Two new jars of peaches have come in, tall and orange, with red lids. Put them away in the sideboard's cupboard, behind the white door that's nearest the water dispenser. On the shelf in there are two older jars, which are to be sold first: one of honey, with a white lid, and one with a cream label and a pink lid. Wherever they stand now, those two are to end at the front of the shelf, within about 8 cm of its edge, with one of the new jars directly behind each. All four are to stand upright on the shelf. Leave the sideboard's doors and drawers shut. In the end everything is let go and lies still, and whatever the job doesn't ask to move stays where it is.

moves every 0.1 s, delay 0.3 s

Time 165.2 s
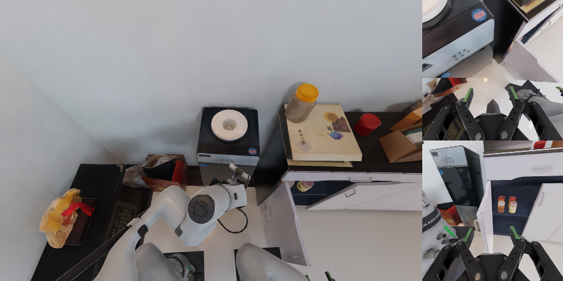C559 R603758230487523596599500514086e526658167 L513697305530588538579500438086e409637197

R487501492496496499500
R490501492496496499500
R493501492497497499500
R494502492497496499500
R495502492497496499500
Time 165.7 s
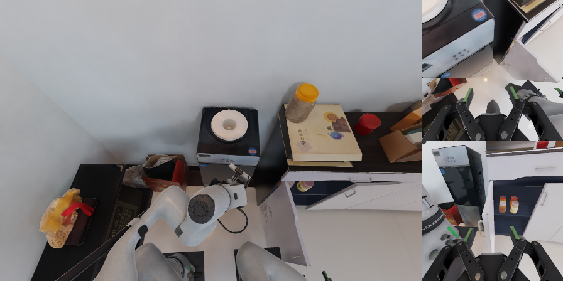C559 R600758231486523596599500514086e525656169 L513697305530588538579500438086e409637197

R495502492497496499500
R497501492497497499500
R499500493
R501500494
R501500495
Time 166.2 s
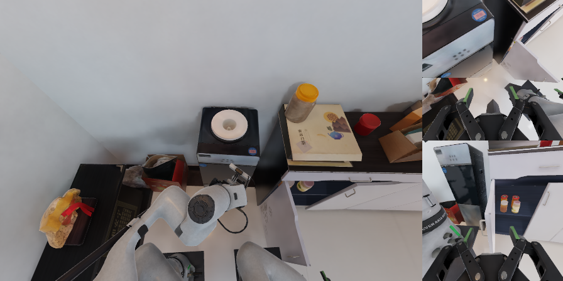C559 R598758230484525596599500516086e524656169 L513697305530588538579500438086e409637197

R502500497
hold
hold
hold
hold
